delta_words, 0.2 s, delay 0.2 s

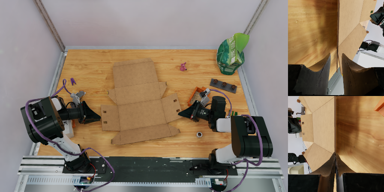R 181 908 417, -76 39 51, 50 86 8, 3. L -250 902 394, 82 47 32, 47 -88 8, 19. Camera 956, -1 87 50, 100 1 0

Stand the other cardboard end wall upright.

R right 0 close 3 L right 16 down 7 away 5 tipright 1 open 1
